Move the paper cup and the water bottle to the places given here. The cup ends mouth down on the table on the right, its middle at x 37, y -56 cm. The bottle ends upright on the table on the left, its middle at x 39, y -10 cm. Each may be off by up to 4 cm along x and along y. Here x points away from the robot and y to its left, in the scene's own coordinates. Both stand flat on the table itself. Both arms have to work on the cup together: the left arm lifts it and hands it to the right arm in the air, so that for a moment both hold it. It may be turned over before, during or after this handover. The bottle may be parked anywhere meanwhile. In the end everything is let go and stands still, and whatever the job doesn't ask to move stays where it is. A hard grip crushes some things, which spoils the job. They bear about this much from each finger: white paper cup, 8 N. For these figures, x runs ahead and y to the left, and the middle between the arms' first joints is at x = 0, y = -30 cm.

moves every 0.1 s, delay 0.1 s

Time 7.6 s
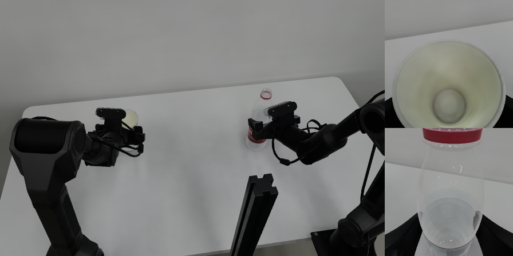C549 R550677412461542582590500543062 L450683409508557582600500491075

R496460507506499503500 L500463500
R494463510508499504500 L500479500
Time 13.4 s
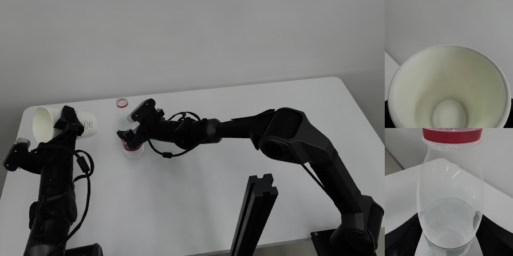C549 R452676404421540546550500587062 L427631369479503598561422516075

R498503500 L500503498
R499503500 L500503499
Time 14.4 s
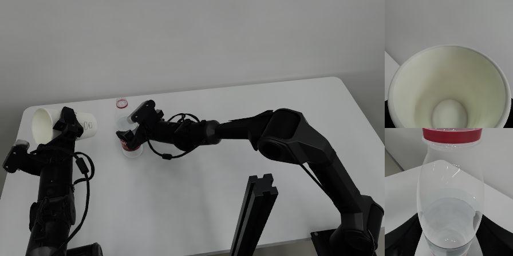C549 R451677404420539546550500587062 L427632368479503598561422515075

R500502500
R500502499
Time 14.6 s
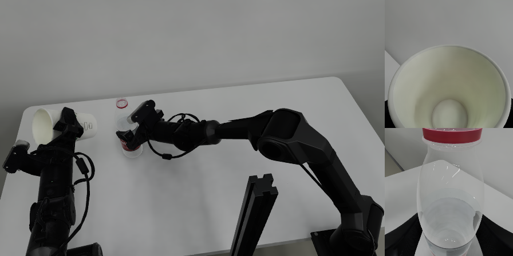C549 R451677404420539546550500587062 L427632368479503598561422515075

hold
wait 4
R502501499500499500538
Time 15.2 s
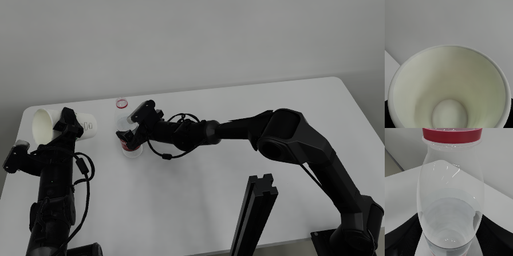C549 R451677404420539546550500587062 L427632368479503598561422515075

R503500498500499500538 L501500501
R512499494499500499526 L503500503500501498500
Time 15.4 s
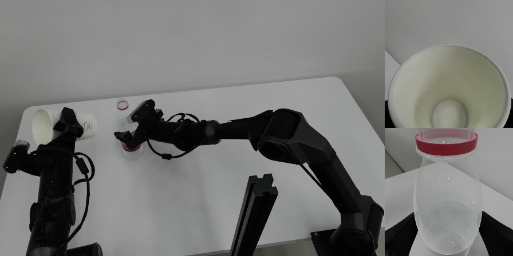C549 R451675404419537546550501587083 L427632368479503598561422516075

R522502489499500497507 L504500504501502497500
R533502484498500496500 L507499506501503494500
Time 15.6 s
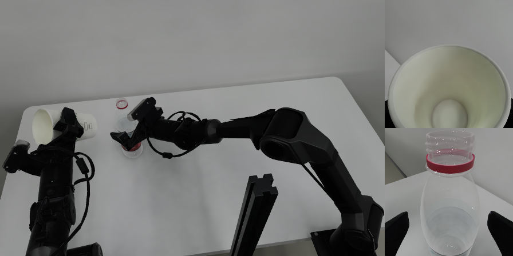C549 R451672403418534546550501587099 L427632368479504598560422516075

R539502482498500496500 L509497508502504493500
R534504486498500496500 L508497507502504493500
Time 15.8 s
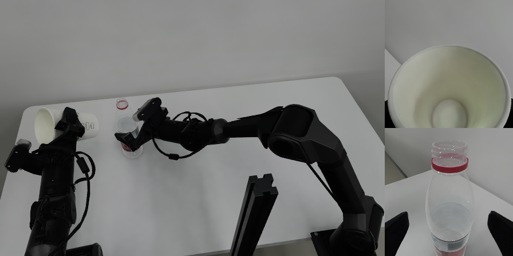C549 R456670400418534546550501587099 L428633369481504598559421515075

R537503490497502498500 L510494509503504491500
R541502493496503499500 L513493511503505489500
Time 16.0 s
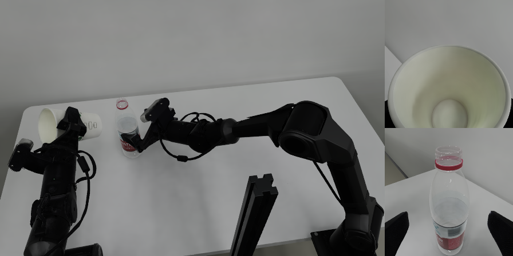C549 R461667398418534547550502587099 L429634370483505598556418514075

R541503495495503499500 L515492512503506491500
R544502501494505501500 L517492514503506488500
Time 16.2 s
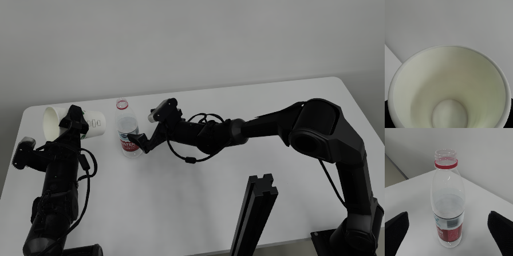C549 R466665396418533547551504586099 L432634372486506599552416512075

R546502503492506503500 L520492515503507485500
R544504504492505503500 L519492515503506485500
